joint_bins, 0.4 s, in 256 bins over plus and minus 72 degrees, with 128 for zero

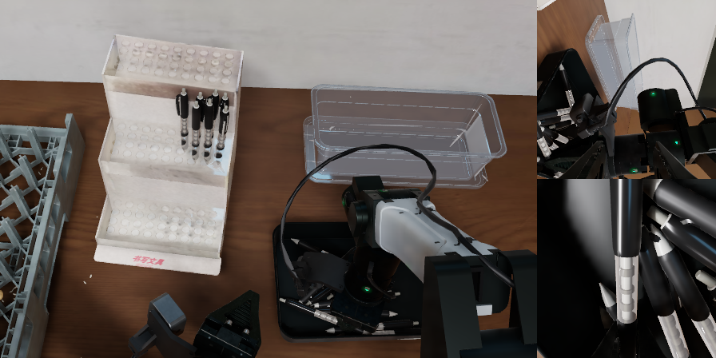R joints 5 115 71 -58 -5 -62, 299 -214 25, -21 7 -97, 89 -40 -22, 9. L joints -64 91 28 49 -36 -94, 269 -57 173, 88 -44 -19, 14 -15 98, 28. Camera 2 -7 879, 53 -10 -84, -4 -100 9

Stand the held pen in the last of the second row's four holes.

128 117 131 122 129 128 0 127 129 129 128 126 127 75
